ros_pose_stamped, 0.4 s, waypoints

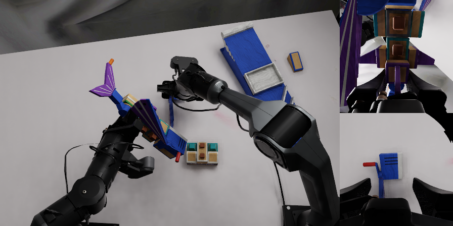R 423 8 68, 36 17 -92, -9 -97 -21, 80. L 268 134 264, 89 -30 -34, -2 73 -68, 31. Camera -4 -1 843, 42 6 -91, -8 -99 -10
right_pose: {position: {x: 0.4226, y: 0.0083, z: 0.0676}, orientation: {x: -0.977, y: 0.065, z: -0.176, w: 0.097}}
right_gripper: {position: 0.0796}
left_pose: {position: {x: 0.2685, y: 0.1344, z: 0.2642}, orientation: {x: -0.200, y: 0.792, z: -0.310, w: 0.486}}
left_gripper: {position: 0.0310}

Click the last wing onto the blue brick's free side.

right_pose: {position: {x: 0.4342, y: 0.0137, z: 0.0653}, orientation: {x: -0.974, y: 0.035, z: -0.205, w: 0.094}}
right_gripper: {position: 0.0801}
left_pose: {position: {x: 0.2689, y: 0.1362, z: 0.2606}, orientation: {x: -0.198, y: 0.795, z: -0.301, w: 0.488}}
left_gripper: {position: 0.0000}
